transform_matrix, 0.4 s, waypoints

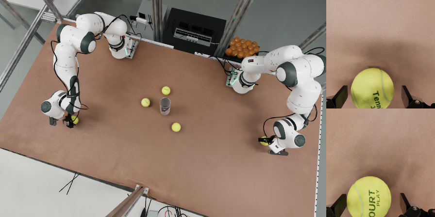R 665 -649 29, -2 1 -100, -85 -52 2, 88. L 389 775 33, -10 -7 -99, 22 -98 4, 89. Camera 779 107 1433, -28 -9 -96, -30 95 0
right matrix: 0.519 -0.855 -0.024 0.665 -0.855 -0.519 0.006 -0.649 -0.017 0.017 -1.000 0.029; gripper: 0.088
left matrix: 0.971 0.217 -0.099 0.389 0.211 -0.975 -0.065 0.775 -0.111 0.042 -0.993 0.033; gripper: 0.089

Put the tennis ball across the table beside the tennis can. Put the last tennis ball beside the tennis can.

right matrix: 0.519 -0.855 -0.005 0.672 -0.855 -0.519 -0.002 -0.651 -0.001 0.006 -1.000 0.021; gripper: 0.089
left matrix: 0.972 0.215 -0.099 0.393 0.210 -0.976 -0.062 0.780 -0.110 0.039 -0.993 0.022
